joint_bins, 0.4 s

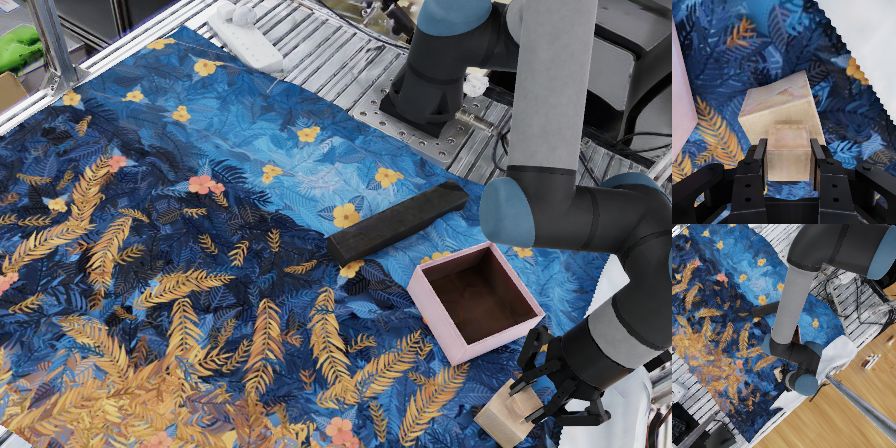R joints -149 -60 101 -140 -106 -117, 515 384 90, 26 -17 -95, 55 84 0, 28. Camera 913 215 776, -57 -22 -79, -51 85 13

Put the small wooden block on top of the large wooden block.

128 128 128 129 128 128 143
